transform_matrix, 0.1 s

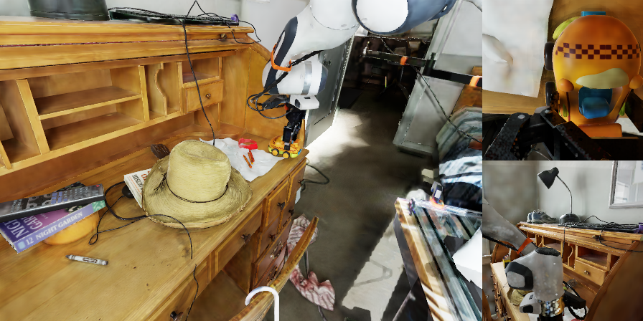R 453 -431 43, 0 -7 -100, -18 -98 6, 65. Camera 385 461 439, 24 -84 -48, -95 -31 6
matrix: 0.983 -0.182 -0.003 0.453 -0.181 -0.981 -0.065 -0.431 0.009 0.065 -0.998 0.043; gripper: 0.065

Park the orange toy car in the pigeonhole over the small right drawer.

matrix: 0.979 -0.205 -0.017 0.457 -0.205 -0.977 -0.065 -0.434 -0.003 0.067 -0.998 0.045; gripper: 0.025
